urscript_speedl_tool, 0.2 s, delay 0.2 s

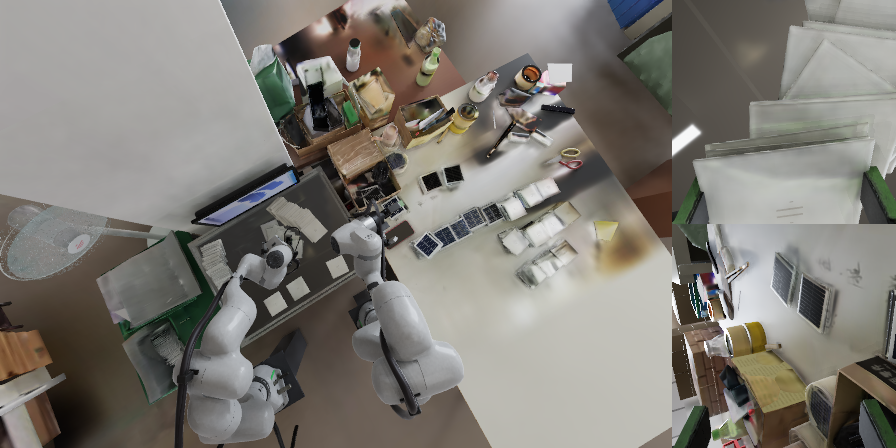R 248 1082 224, 75 45 49, -38 89 -24, 91. L -231 1346 66, 0 99 16, 2 -16 99, 89. Camera 1364, 0 99 14, 100 0 0

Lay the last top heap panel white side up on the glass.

speedl(in_tool([0.000, 0.000, 0.000, 0.00, 0.00, 0.00]), a=5) # right
rq_move(0) # right
speedl(in_tool([0.000, 0.000, 0.000, 0.00, 0.00, 0.00]), a=5) # left
rq_move(22) # left
